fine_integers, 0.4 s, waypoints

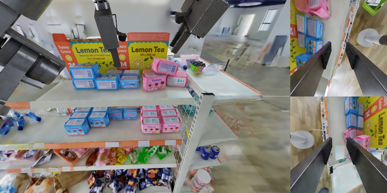R 523 -110 648, 35 37 -86, 93 -2 37, 31. L 525 111 594, 27 -6 -96, -94 -25 -24, 31. Base. Head 0 33. Camera 55 0 732, 84 0 -55, 0 -100 0
52252,-11038,64824,20787,22004,8270,3094,52463,11136,59362,-23645,18455,-3756,3137,0,0,0,3,5760

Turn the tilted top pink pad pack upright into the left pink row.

52239,-11022,64844,20781,22017,8295,3044,52472,11150,59373,-23638,18441,-3752,3031,1685,-1098,18,0,5760
